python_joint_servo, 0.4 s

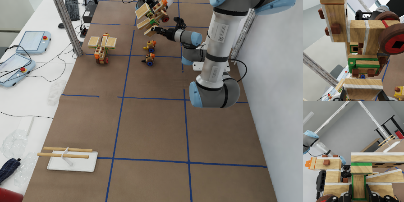R joints 42 -53 62 45 126 71, 432 -91 283, -14 99 -6, 77 7 -64, 31. L joints -9 -119 -94 -171 -43 24, 407 24 245, 79 -57 -22, -54 -49 -68, 63. Camera 385 1124 1007, 2 -57 -82, -100 -4 0
right.servo_j([0.728, -0.931, 1.085, 0.777, 2.199, 1.232])
right.gripper.move(0.031)
left.servo_j([-0.150, -2.072, -1.632, -2.987, -0.751, 0.419])
left.gripper.move(0.063)

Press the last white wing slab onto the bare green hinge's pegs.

right.gripper.move(0.000)
left.servo_j([-0.148, -2.088, -1.625, -2.979, -0.745, 0.423])
left.gripper.move(0.024)
